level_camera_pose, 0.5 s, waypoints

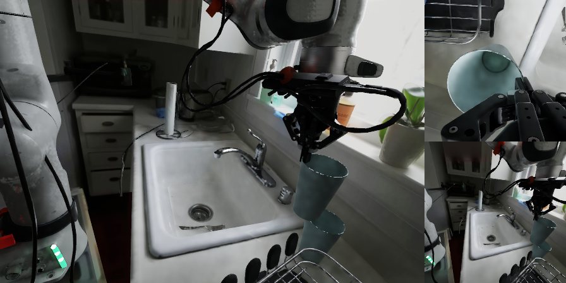R 228 199 396, 8 99 -7, -59 11 80, 3. Camera 493, 5 42 91, 99 -11 0
R557550349508599493441511580003

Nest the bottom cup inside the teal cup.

R574554354508599490441513580000
